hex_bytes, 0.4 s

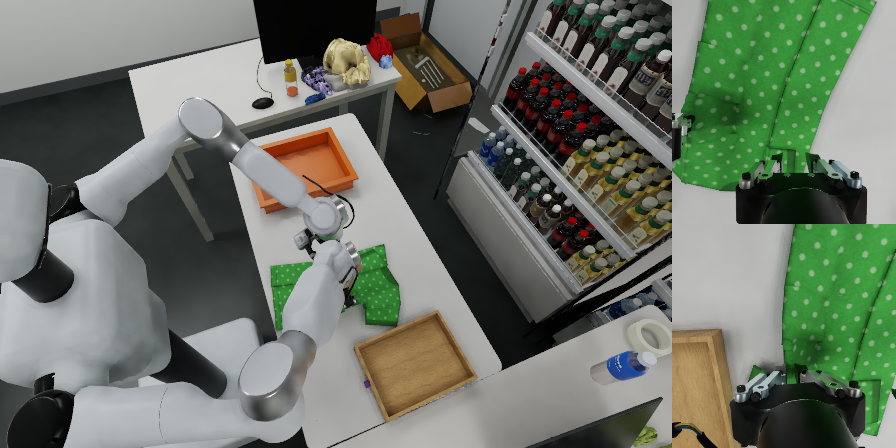R 42 1058 407, 21 98 5, -37 3 93, 12. L 14 1040 557, 21 97 15, -50 -2 86, 31. Camera 1131, 0 84 55, 100 0 0

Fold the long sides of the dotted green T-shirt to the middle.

7A7B215B48738157DCFFF608AEB866AAF9062CFA62
